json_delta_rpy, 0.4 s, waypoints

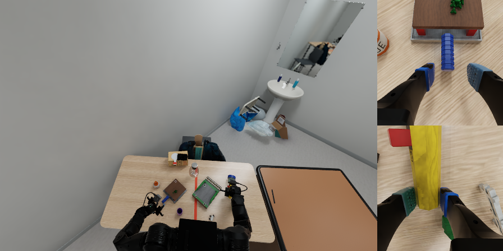R 328 -277 36, 11 -5 -99, -23 -97 3, 30. L 252 231 53, 53 -47 -70, -65 -76 1, 44. Camera -75 47 1195, 70 1 -72, 4 -100 2

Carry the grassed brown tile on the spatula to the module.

{"right": {"position": {"x": 2.7, "y": -0.6, "z": -11.5}, "rotation": {"roll": 0.0, "pitch": -0.3, "yaw": 0.1}, "grip": 0.00}, "left": {"position": {"x": 1.6, "y": 1.4, "z": 1.1}, "rotation": {"roll": 0.2, "pitch": -0.9, "yaw": 0.5}, "grip": 0.47}}
